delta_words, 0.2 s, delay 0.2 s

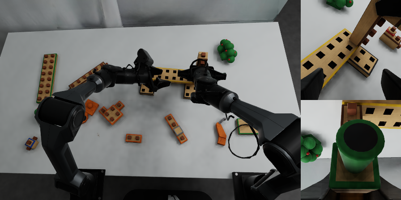R 133 720 406, 9 70 70, -99 0 12, 31. L -8 757 398, 84 52 17, 39 -35 -85, 70. Camera 869, -7 93 37, 100 8 0

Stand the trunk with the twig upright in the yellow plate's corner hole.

R right 1 down 4 near 3 tipnear 1 close 31 L right 0 close 1
